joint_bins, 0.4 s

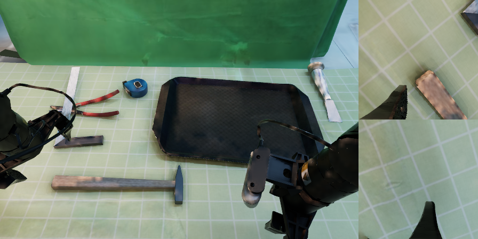R joints 37 75 -43 2 52 -35, 188 -149 101, 12 12 -99, 94 -33 7, 60. L joints -8 77 -46 11 44 -67, 286 292 108, 34 9 -94, 76 -61 21, 100. Camera 13 24 528, 66 0 -75, 2 -100 2

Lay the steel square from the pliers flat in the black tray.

128 128 129 128 127 128 153 127 169 86 132 157 76 255
